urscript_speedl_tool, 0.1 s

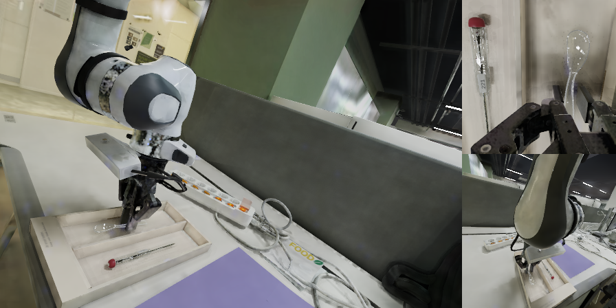R -115 318 446, 0 100 -1, -77 1 64, 23. Camera 336, 8 21 97, 93 -37 0

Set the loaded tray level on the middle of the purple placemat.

speedl(in_tool([0.000, -0.004, -0.092, 0.00, 0.00, 0.00]), a=5)
rq_move(192)
